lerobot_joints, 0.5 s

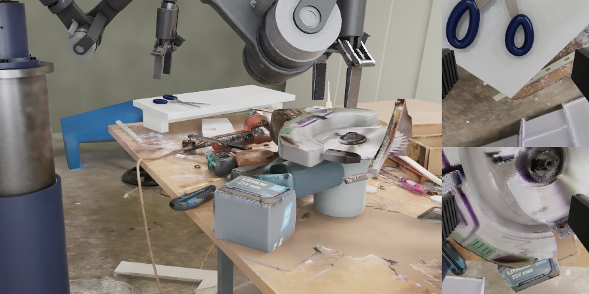R joints -50 62 87 -103 37 140 15, 461 -418 195, -2 0 -100, -3 -100 0, 74. L joints -128 -85 133 -104 -35 134 -15, 456 314 158, -8 13 -99, -66 -75 -5, 74. Camera -109 -1064 348, 47 84 -26, 88 -48 0
{"right_j1.pos": -50.4, "right_j2.pos": 62.2, "right_j3.pos": 87.2, "right_j4.pos": -102.6, "right_j5.pos": 36.8, "right_j6.pos": 140.1, "right_j7.pos": 14.8, "right_grip.pos": 99, "left_j1.pos": -128.4, "left_j2.pos": -85.2, "left_j3.pos": 132.8, "left_j4.pos": -103.7, "left_j5.pos": -34.6, "left_j6.pos": 134.5, "left_j7.pos": -14.7, "left_grip.pos": 99}

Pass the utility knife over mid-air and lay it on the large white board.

{"right_j1.pos": -39.5, "right_j2.pos": 65.6, "right_j3.pos": 65.6, "right_j4.pos": -99.9, "right_j5.pos": 49.0, "right_j6.pos": 130.7, "right_j7.pos": 33.4, "right_grip.pos": 99, "left_j1.pos": -128.2, "left_j2.pos": -85.3, "left_j3.pos": 132.9, "left_j4.pos": -103.6, "left_j5.pos": -34.6, "left_j6.pos": 134.4, "left_j7.pos": -14.8, "left_grip.pos": 100}
